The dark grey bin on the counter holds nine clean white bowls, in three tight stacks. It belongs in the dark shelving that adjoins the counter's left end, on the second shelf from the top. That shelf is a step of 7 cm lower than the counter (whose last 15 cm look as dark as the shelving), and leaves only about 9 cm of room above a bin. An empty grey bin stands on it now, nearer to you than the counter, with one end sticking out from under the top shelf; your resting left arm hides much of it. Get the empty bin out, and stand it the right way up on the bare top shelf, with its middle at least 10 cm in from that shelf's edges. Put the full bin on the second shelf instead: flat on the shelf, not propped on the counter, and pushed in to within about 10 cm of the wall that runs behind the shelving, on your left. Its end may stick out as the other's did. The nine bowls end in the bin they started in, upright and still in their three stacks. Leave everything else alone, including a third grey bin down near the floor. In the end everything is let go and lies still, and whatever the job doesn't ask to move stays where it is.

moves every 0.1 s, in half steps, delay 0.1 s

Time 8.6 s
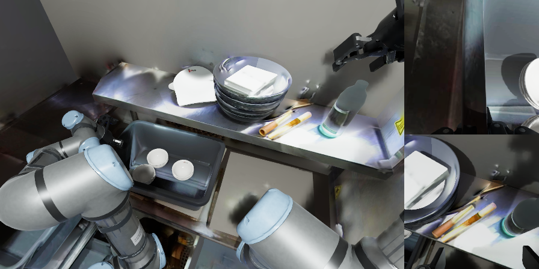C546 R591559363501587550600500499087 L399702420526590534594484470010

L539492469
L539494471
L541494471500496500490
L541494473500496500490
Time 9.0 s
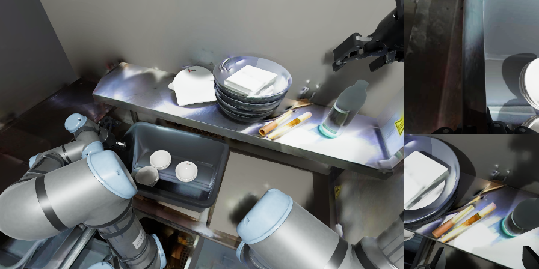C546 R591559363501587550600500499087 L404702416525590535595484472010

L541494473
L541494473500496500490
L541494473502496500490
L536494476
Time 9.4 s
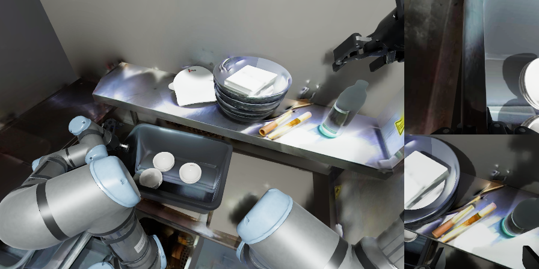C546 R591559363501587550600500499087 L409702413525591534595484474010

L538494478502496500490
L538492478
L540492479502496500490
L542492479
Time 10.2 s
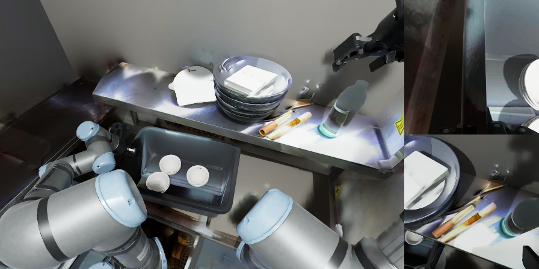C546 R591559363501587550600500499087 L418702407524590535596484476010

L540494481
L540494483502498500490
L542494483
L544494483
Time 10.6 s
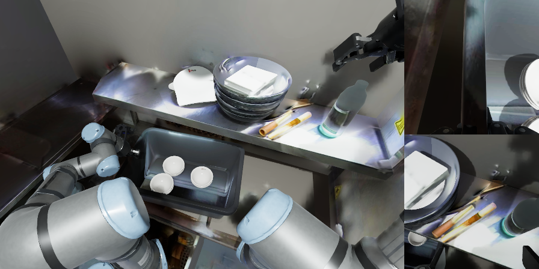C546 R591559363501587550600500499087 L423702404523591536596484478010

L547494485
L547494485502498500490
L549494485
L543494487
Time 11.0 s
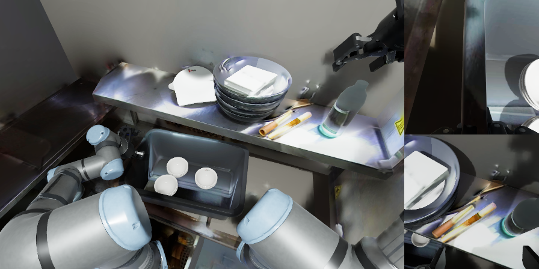C546 R591559363501587550600500499087 L428702402523590536596484478010

L543494487
L543494489
L545494489
L547494489
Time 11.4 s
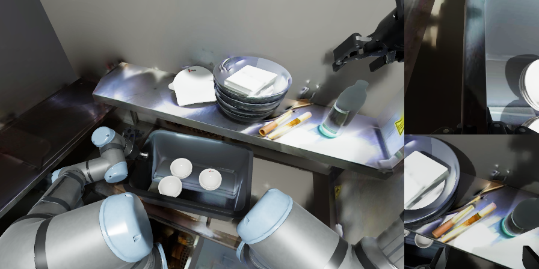C546 R591559363501587550600500499087 L433702400523590536596484479010

L549494488500498500490
L549494490
L549494490
L543494491
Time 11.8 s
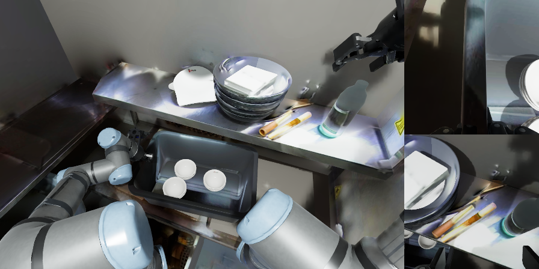C546 R591559363501587550600500499087 L439702398523591536597484479010

L543494491
L545494493
L547494493
L549494492
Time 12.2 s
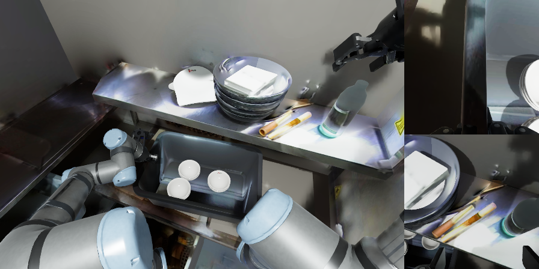C546 R591559363501587550600500499087 L444702397523591536597484480010

L549494492
L549494492
L549494492
L544494493
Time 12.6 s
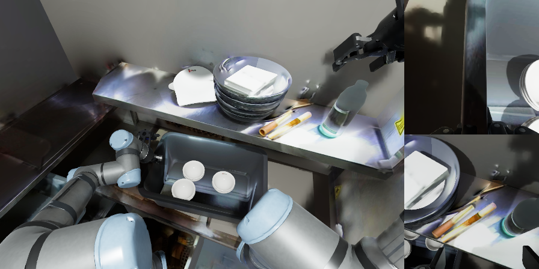C546 R591559363501587550600500499087 L450702396523591536597484480010

L544494493
L545494493
L547494493
L549494492
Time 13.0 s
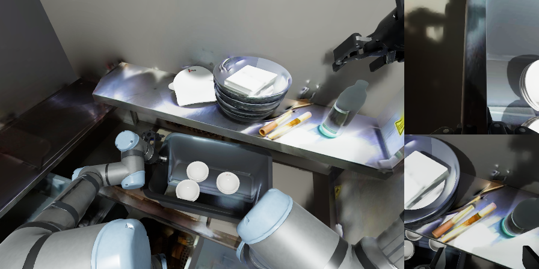C546 R591559363501587550600500499087 L455701395523591536597484480010

L549494492
L549494492
L549494492
L544494493
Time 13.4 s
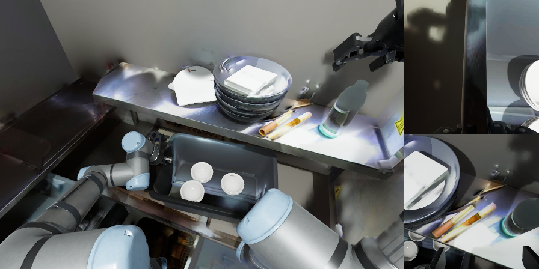C546 R591559363501587550600500499087 L461701394522591536597484480010

L545496493
L545496493
L547496493
L549496492
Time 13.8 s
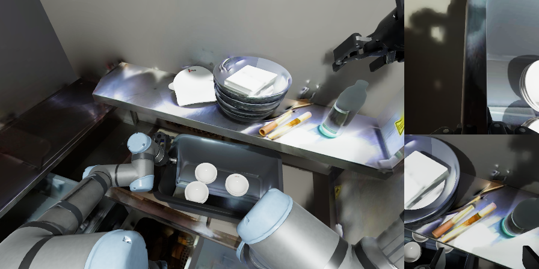C546 R591559363501587550600500499087 L466701392522591536597484480010

L550494494
L550494494
L550494494
L546494495
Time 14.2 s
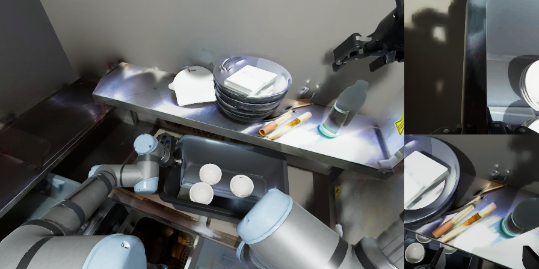C546 R591559363501587550600500499087 L472701391523591536597484480010

L546494495
L546494495
L548494495
L550494494
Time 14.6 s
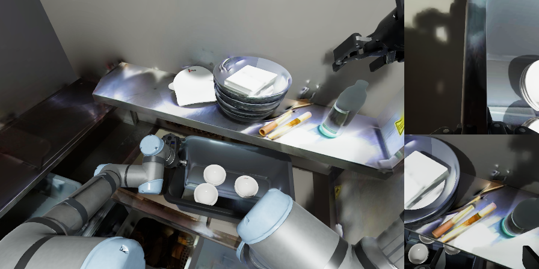C546 R591559363501587550600500499087 L477701390522591536597484480010

L550494494
L550494494
L550494494
L546494495
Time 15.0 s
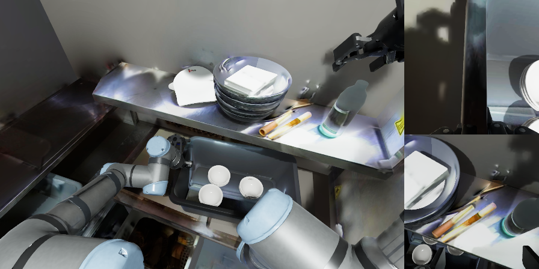C546 R591559363501587550600500499087 L483701389522591536597484480010

L546494495
L546494495
L548492495
L550492494
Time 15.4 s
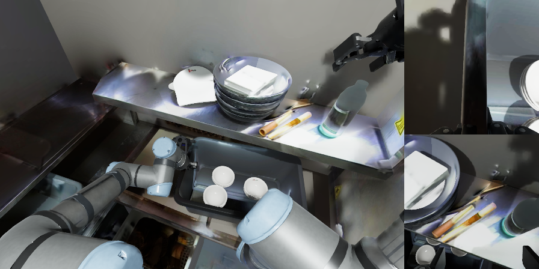C546 R591559363501587550600500499087 L488701387522591536597484480010

L552492494
L552494494
L552494494
L546494495
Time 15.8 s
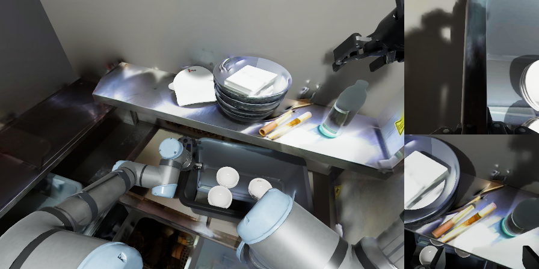C546 R591559363501587550600500499087 L494701386522591536597484480010

L546494495
L546494495
L548494495
L550494494
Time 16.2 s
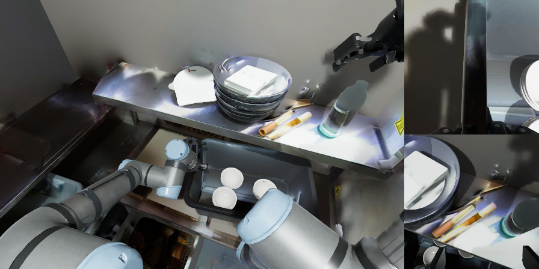C546 R591559363501587550600500499087 L499701385522591536597484480010

L552494494
L552492494
L552492494
L548492495
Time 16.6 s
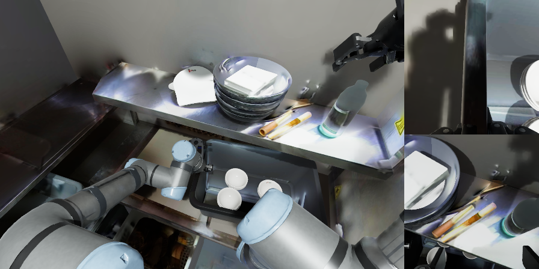C546 R591559363501587550600500499087 L505701384522591536597484480010

L544494495
L540494498
L538494498
L536494498
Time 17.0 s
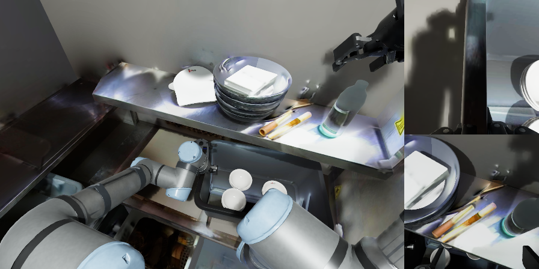C546 R591559363501587550600500499087 L510701383522591536597484480010

L534494498
L530494499
L528492499
L526492499
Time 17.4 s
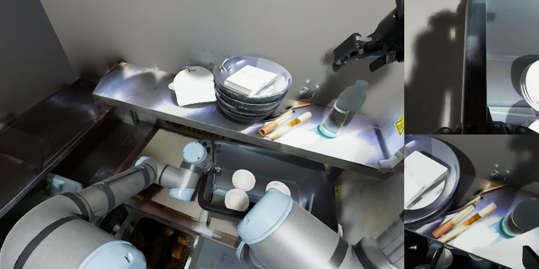C546 R591559363501587550600500499087 L513701382522591536597484480010

L522492500
L520494500
L518494500
L518494500
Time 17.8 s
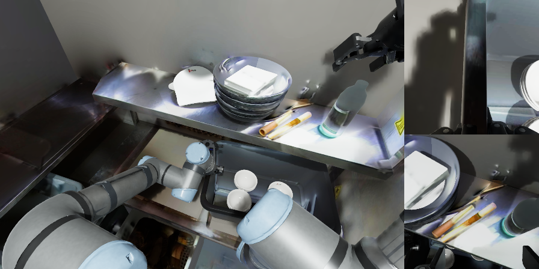C546 R591559363501587550600500499087 L515701382522591536597484480010

L516494500
L516494502
L514494502
L514494502
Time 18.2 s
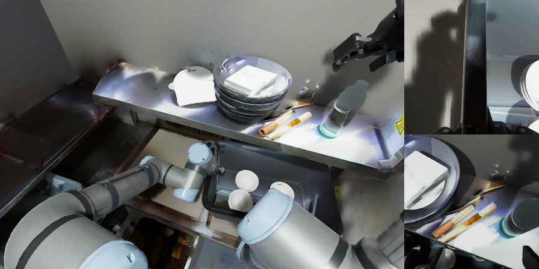C546 R591559363501587550600500499087 L517701381522591536597484480010

L512494503
L512494501
L512494501
L512494501
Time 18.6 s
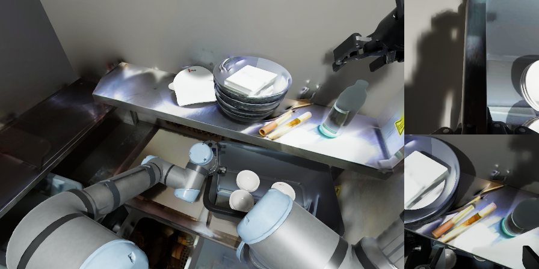C546 R591559363501587550600500499087 L518701381522591536597484480010

L512494503
L512494503
L512492503
L512492503
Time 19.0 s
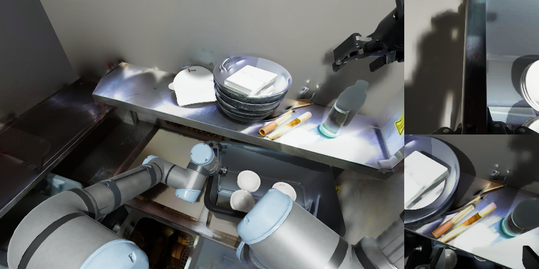C546 R591559363501587550600500499087 L519701381522591536597484480010

L510492503
L508494503
L506494503
L506494503
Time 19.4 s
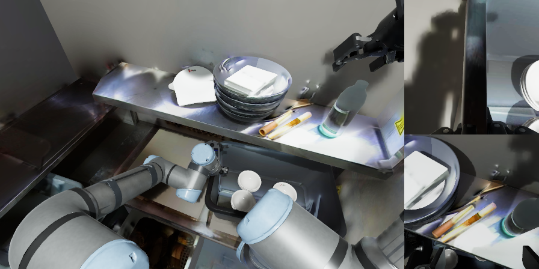C546 R591559363501587550600500499087 L520701381522591536597484480010

L504494504
L504494502
L504494502
L504494502
L504494504
L502494504
L502494504
L502494504
L502494504
L502494504
L502496502
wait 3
L500498496502500500540
L499498494502500500540
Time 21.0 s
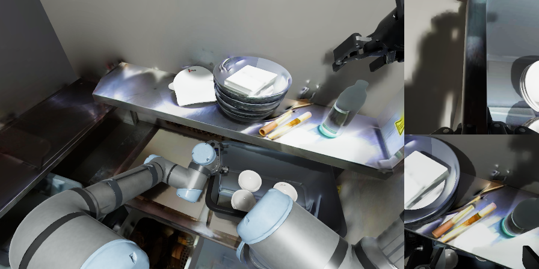C546 R591559363501587550600500499087 L520701381522590536597484480010

L496498482502500500540
L493498471500500500540
L491500459498500500540
L489504459498500502533
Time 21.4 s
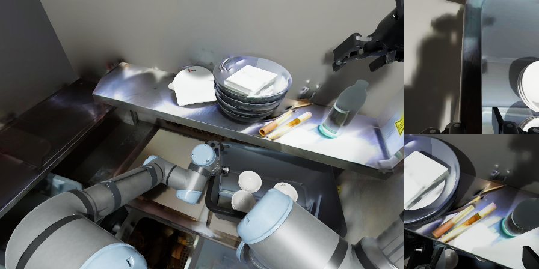C546 R591559363501587550600500499087 L520699379523590537596484479044

L487504455498500502519
L487502453498500502514
L485502451498500502510
L487502455
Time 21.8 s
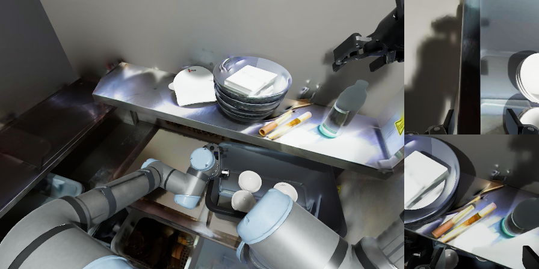C546 R591559363501587550600500499087 L519699375523590537596484479063

L485494459
L486486461
L484478464
L484474466
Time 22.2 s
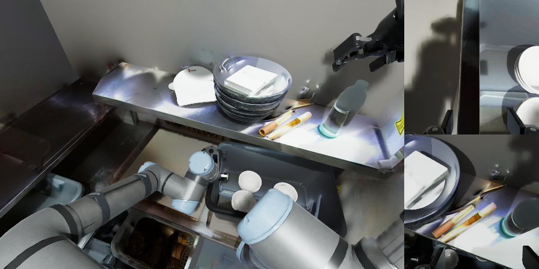C546 R591559363501587550600500499087 L518697370523590537596484479063

L484472466
L484474468
L485472470
L485470474
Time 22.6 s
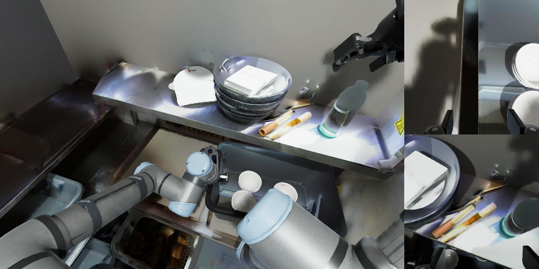C546 R591559363501587550600500499087 L516693367523590537596484479063

L485468474
L485466475
L485462477
L486464479
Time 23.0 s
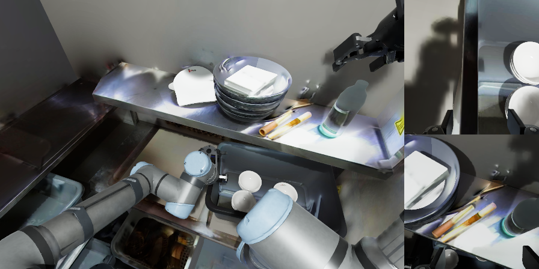C546 R591559363501587550600500499087 L515688364523590537596484479063

L488474483
L491484489
L493494493
L495500494
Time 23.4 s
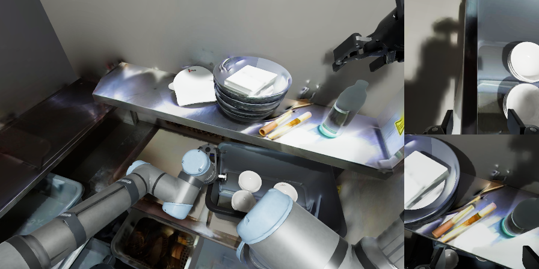C546 R591559363501587550600500499087 L514685362523590537596484479063

L496502496
L496504498
L496504498
L498504498
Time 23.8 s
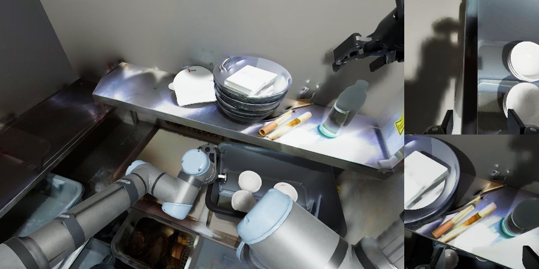C546 R591559363501587550600500499087 L514685362522590537597485479063

L498504500
L498504500
L498504500
L498504500
L498506500
L492506503
L479506512
L459508527501498506500
L432510542501500508500
L402512557501500512500
L371514573502500516500
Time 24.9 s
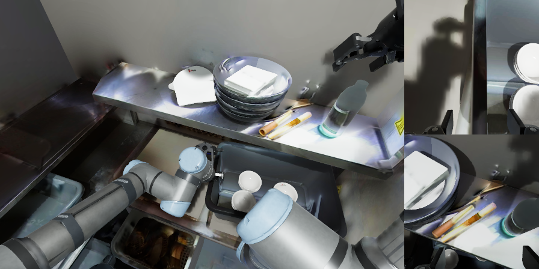C546 R591559363501587550600500499087 L508685366520590537597487479063

L340516582500500520500
L310518586501500524500
L284518585499500526500
L259520577497500528500
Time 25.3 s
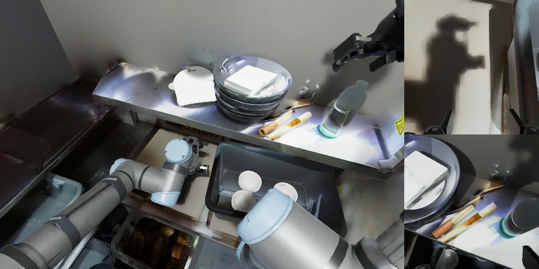C546 R591559363501587550600500499087 L489687376513592538598495479064

L235522564493500529500
L292518543494500523500
L280520529493500523500
L268522512488502521500
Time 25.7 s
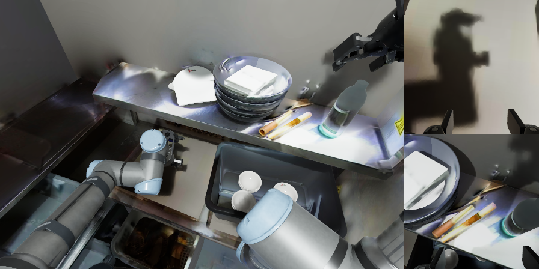C546 R591559363501587550600500499087 L460689384502593536598506479064

L238524497487502524500
L290520491488502517500
L278520473486502518500
L271522453484502518500
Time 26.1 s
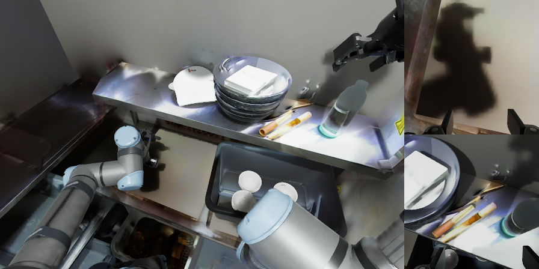C546 R591559363501587550600500499087 L432691384494595532597513478064

L251524431482502518500
L302520440485502514500
L300522420483502512500
L302522403481504510500
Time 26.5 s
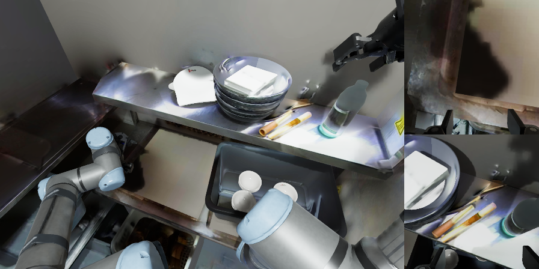C546 R591559363501587550600500499087 L405693378488596526595519476064

L295524380481504510500
L293526360479504508500
L306526347479504506500
L323526339480504502500
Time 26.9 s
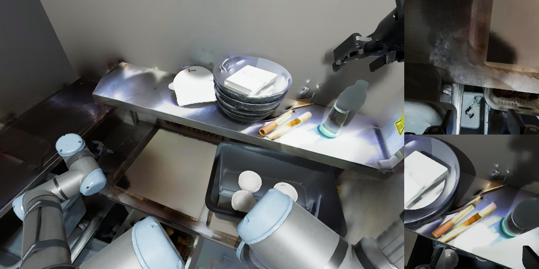C546 R591559363501587550600500499087 L381696364484597518594521473064

L345524338480504500500
L367522340482504500500
L389522349484504498500
L410520359486504498500
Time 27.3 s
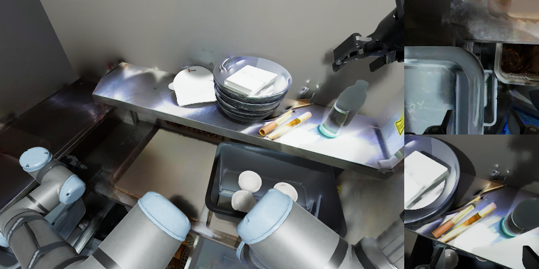C546 R591559363501587550600500499087 L362698345483598511593519470064

L428518375490504497500
L446516393492504497500
L460512414494502497500
L473510439
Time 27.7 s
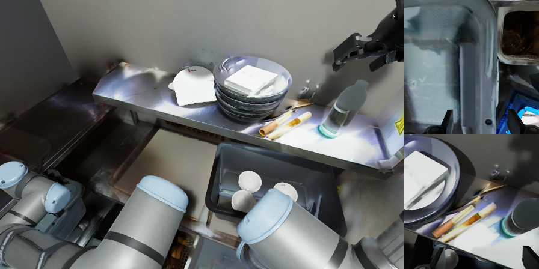C546 R591559363501587550600500499087 L353700330484599506593517468064

L486508461
L494506479
L499504488
L499504494
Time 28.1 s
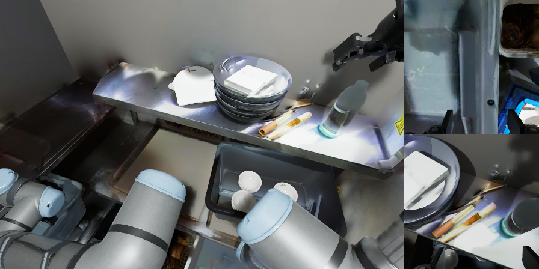C546 R591559363501587550600500499087 L351701326485599505593516467064

L502502498
L502502498
hold
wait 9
L494524505
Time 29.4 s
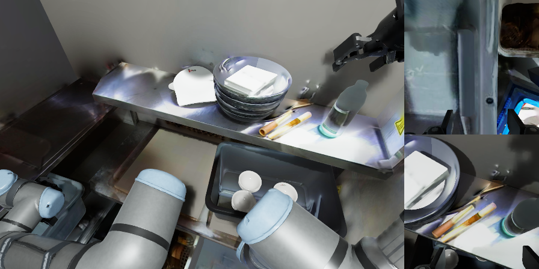C546 R591559363501587550600500499087 L351701325485599505593516467064

L491576511
L492626515
L496638517
L499612512
L503574508
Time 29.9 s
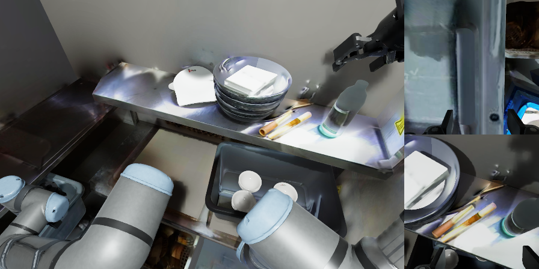C546 R591559363501587550600500499087 L350716327485599506593516467064

L502540504
L502520502
L500510502
L500504500
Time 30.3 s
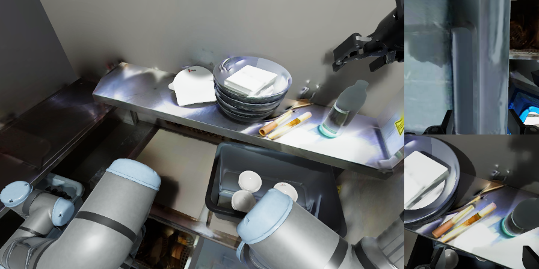C546 R591559363501587550600500499087 L350719327485599506593516467064

hold
hold
hold
L500500500500500500460
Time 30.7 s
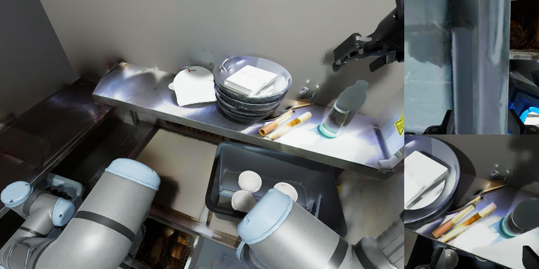C546 R591559363501587550600500499087 L350720327485599506593516467064

L500500500500500500460
L500500500500500500460
L500498500
L500498500500500500460
